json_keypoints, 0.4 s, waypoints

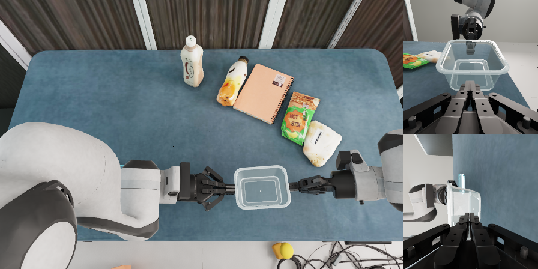R 396 -249 91, 0 96 -28, 1 -28 -96, 1. L 389 -81 76, 4 -97 -24, -100 -4 3, 1. Camera 198 -20 873, 41 3 -91, 3 -100 -2
{"right": {"points": [396.4, -364.4, 124.3, 396.1, -246.2, 100.8, 396.4, -252.2, 80.3]}, "left": {"points": [384.5, 35.3, 104.3, 378.3, -81.7, 76.3, 399.6, -80.7, 75.7]}}

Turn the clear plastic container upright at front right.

{"right": {"points": [393.6, -360.4, 102.3, 388.9, -246.3, 64.1, 389.2, -254.1, 45.7]}, "left": {"points": [379.7, 18.1, 89.5, 373.6, -96.1, 51.8, 393.7, -95.4, 51.7]}}
